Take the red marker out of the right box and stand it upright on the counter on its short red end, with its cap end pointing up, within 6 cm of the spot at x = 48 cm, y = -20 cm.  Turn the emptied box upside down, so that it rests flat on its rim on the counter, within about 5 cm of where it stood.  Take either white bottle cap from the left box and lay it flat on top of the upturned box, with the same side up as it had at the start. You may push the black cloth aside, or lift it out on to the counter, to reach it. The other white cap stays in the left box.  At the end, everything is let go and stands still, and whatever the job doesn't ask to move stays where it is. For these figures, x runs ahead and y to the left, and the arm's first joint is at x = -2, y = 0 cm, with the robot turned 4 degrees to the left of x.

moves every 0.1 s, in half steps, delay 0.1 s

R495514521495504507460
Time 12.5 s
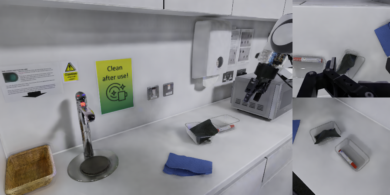C518 R609564438476597510420487441087e665494319

R488528542488508512460
R481542565482514519460
R476548588481514521460
R474550599479514523469
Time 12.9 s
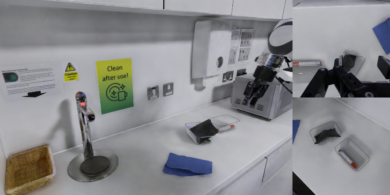C518 R608568441471595506419478446059e662493323

R471550605479514521479
R471548607481514521489
R470546603481514521500
R472544601479512521500
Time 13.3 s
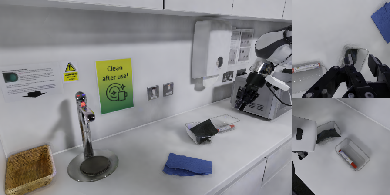C518 R605576453459591499418463457033e653492338

R474544597477512522500
R474542597477512522500
R476546598479512521500
R476548600479512521500
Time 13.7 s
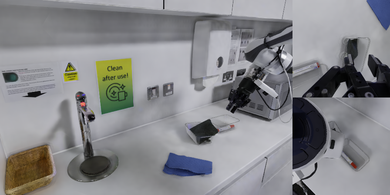C518 R601584465448585493420449469033e643496354

R479546596479510521500
R486532573486506514500
R482530557490502512500
R476524542491502509500
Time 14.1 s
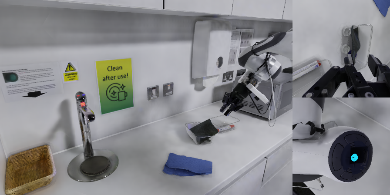C518 R599592476440579489423439480033e635502368

R473520534493500509500
R474518530493500509500
R479514525495502509500
R485508522495500507500
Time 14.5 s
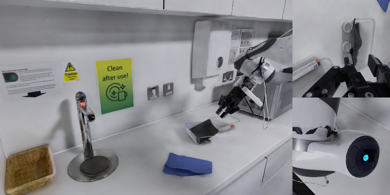C518 R595597480438577487425436484033e632507375

R486504516497500507500
R486502512
R483502509
R483504507
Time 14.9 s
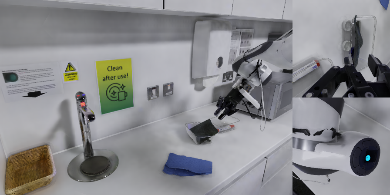C518 R594599480437576487425436485033e631508376

R485504506
R489502508
R493498509
R495496511
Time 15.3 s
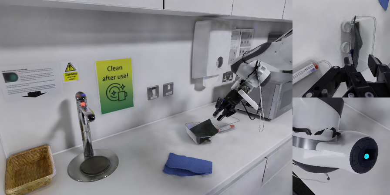C518 R592600480437576486425435485033e631509377

R495494511
R495494511
R497496508
R499500506
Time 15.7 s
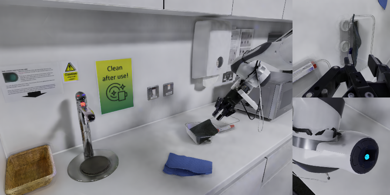C518 R591600481436575486426434485033e631509377

hold
hold
hold
hold
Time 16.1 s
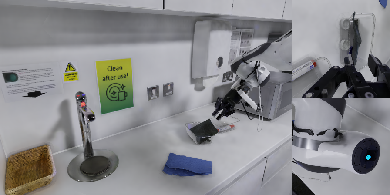C518 R591600481436575487426434485033e631509378

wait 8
R493506497
R488514498
R477524495
R473532496
R475532497
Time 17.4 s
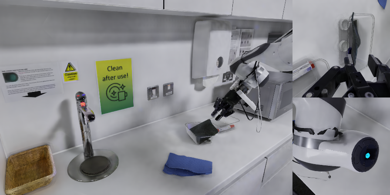C518 R589601481435575485427433485033e630510378

R480532499
R482530501
R484528502506502497500
R484526502506502497500
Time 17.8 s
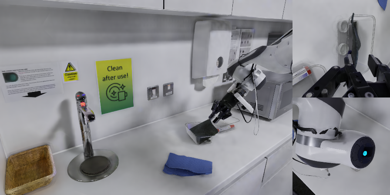C518 R586604480435574484428433485033e629511379

R488522502506504497500
R488522502503504495500
R488524500503504495500
R490522499504504497500
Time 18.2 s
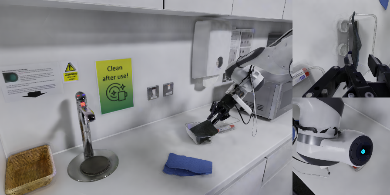C518 R585606480435574484428433484033e628512380

R492518501504504497500
R496516501504504497500
R498512502506504497500
R498512502506504497500
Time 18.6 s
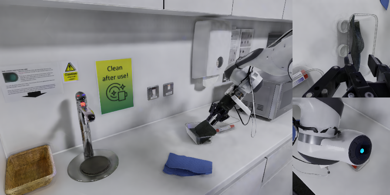C518 R584607480435574484428433485033e628512380

R498512502505504495500
R498510498
R499504496
R501498496
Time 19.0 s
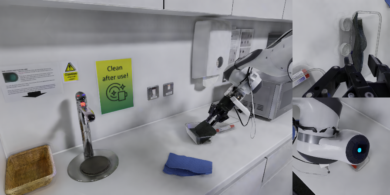C518 R583609481436575486426434484033e627512380

R503494495
R505492495
R505492495
R504494497
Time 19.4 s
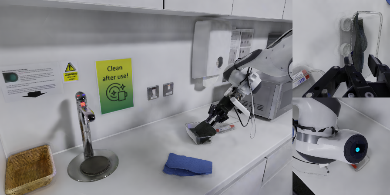C518 R583609480436576487426434484033e627512379

R502498498
hold
hold
hold
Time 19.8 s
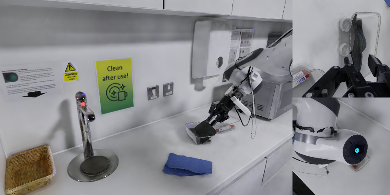C518 R583608480436575487426434484033e628511379

hold
hold
hold
R502502502500500500467
R502502502500500500467
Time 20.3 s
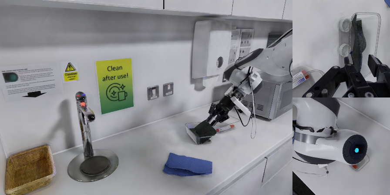C518 R584608480436575487426434484030e627511379

R500502500500500500470
R500502500500500500480
R500502500500500500490
R500502500500500500490
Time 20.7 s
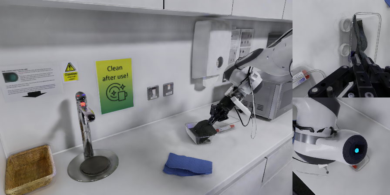C518 R584608480436575487426434484010e628511379

R500502500500500500490
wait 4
R507484503
R515468506
R525436506
R531406508
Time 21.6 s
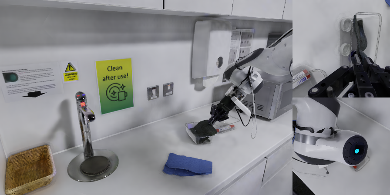C518 R585607481436576488426435484010e628510378

R511372505
R490350501
R455380509494500499490
R432420516493500497490
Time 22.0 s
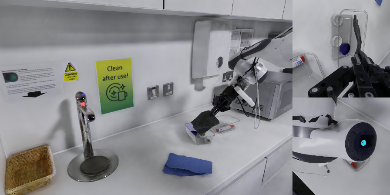C518 R585589483435575489427434482010e630508375

R415462524493500493490
R430490518491498493490
R429506528493500493491
R428514537493500491491
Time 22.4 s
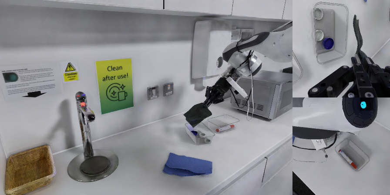C518 R574584484436576489426435482009e628509376

R418514546495502491491
R431510540495502493491
R425512543495502493491
R422512548497502494491
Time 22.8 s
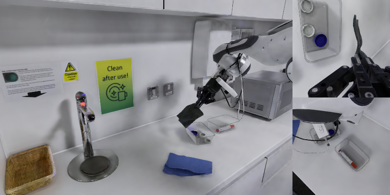C518 R564586488438578488424437482009e624514380

R412512551497502494491
R428510545497502494491
R421516544497504494491
R417520544497504494491
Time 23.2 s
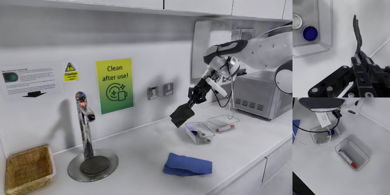C518 R555587492440579488423439481009e620519384

R410524545497504494491
R427520539
R432540530
R437556523
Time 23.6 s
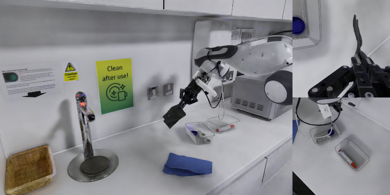C518 R544590496442580488422440482009e616527389

R434570520
R446556516
R455564512
R463564511
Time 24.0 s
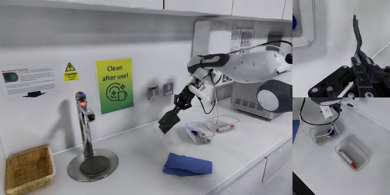C518 R537600497443581488421442481009e613533392

R469562509
R475544508
R481540509
R487534508
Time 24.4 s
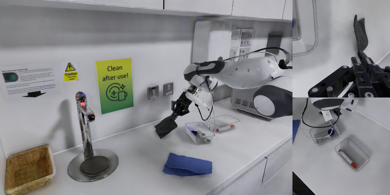C518 R535609497444582488420443482009e611537393

R489532508
R491530507
R491528505
R491520505
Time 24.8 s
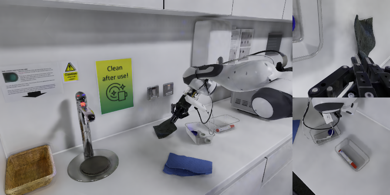C518 R535613498444582488420443483009e610539394

R490518503
R492516503499500506491
R492518503499500506491
R494520503497500507491
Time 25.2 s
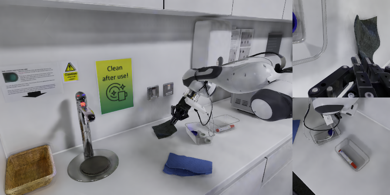C518 R535616498445582488419443482009e610540394

R494516503497500507491
R492510503497500507491
R492504503497500507491
R490502503497502507491
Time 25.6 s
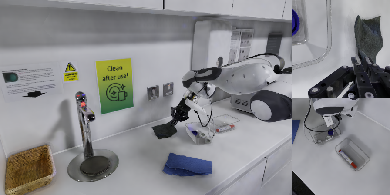C518 R535618498445583488419444482009e610541394

R490500503499502506491
R490500503499502506491
R494502503499500506491
R496502503
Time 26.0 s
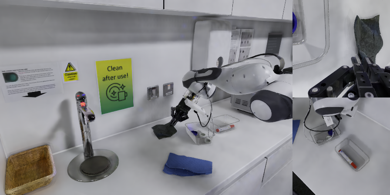C518 R534618498443582488420442483009e610541394

hold
hold
hold
hold
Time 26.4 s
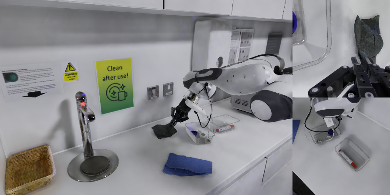C518 R534618498442581488421441483009e610542395

hold
hold
hold
hold
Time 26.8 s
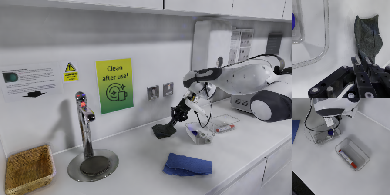C518 R534618498442580488421441483009e610542395

hold
hold
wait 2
R502500500498500498526
R502500500498500498526
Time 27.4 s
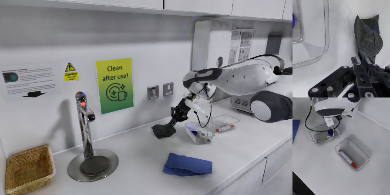C518 R534618498442580488421441483009e610542395

R504500499498500498525
R504500497498500498516
R504500497498500498506
R504500497
